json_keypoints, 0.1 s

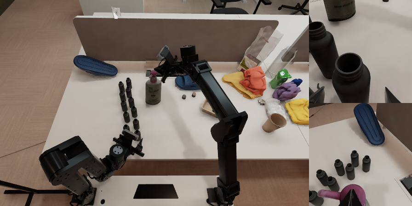R 513 0 278, 37 82 -44, 91 -42 -1, 0. L 261 98 46, 82 -45 -35, -48 -88 -1, 58. Camera -85 21 863, 57 -2 -82, 0 -100 2
{"right": {"points": [467.8, -98.0, 331.4, 503.5, 4.2, 278.5, 521.7, -4.2, 278.3]}, "left": {"points": [162.5, 151.8, 88.2, 242.6, 63.9, 46.0, 280.3, 132.7, 46.9]}}

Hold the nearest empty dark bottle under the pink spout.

{"right": {"points": [469.0, -95.9, 329.5, 503.4, 7.0, 277.4, 521.7, -1.1, 277.2]}, "left": {"points": [169.2, 148.0, 81.0, 260.0, 77.0, 42.5, 278.0, 110.1, 42.5]}}
